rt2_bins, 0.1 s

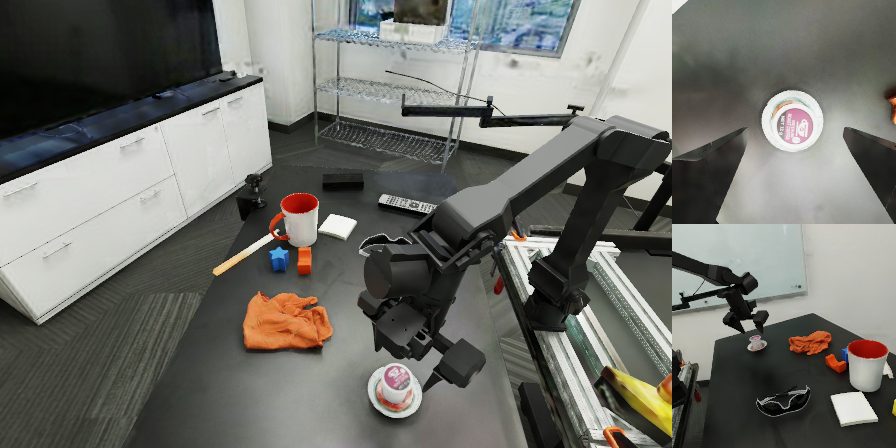R 292 169 85, 20 22 -95, 74 -67 0, 86. Camera 366 475 581, 7 -79 -61, -100 -9 0

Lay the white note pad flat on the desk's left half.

0 130 126 128 128 128 125 1
